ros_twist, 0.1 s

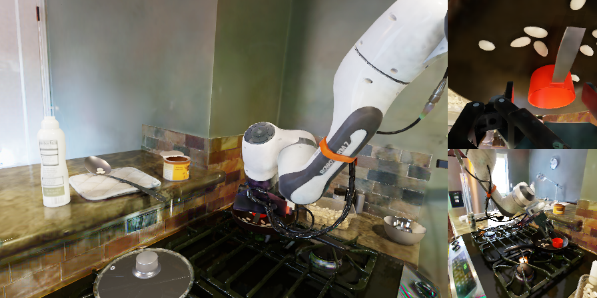R 597 -209 98, 23 -56 -79, 92 40 -2, 76. Camera 225 481 447, 61 -77 -21, -77 -63 8

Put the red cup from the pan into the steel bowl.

twist: {linear: {x: 0.005, y: -0.012, z: -0.016}, angular: {x: 0.00, y: 0.00, z: 0.00}}
gripper: {position: 0.076}
